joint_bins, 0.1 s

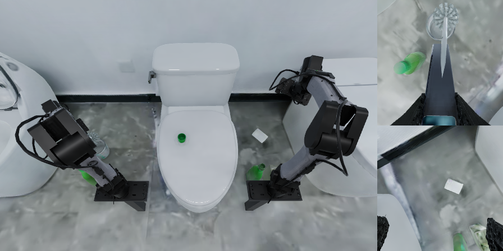R joints -16 94 73 -40 -2 13, 393 -415 534, 48 -10 -87, -45 -88 -14, 93. L joints 44 90 50 -31 1 2, 238 534 435, 25 21 -95, 66 -75 1, 26. Camera -195 38 1228, 52 0 -85, 0 -100 0

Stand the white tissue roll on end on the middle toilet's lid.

126 138 132 127 127 145 254 128 128 128 128 128 128 0
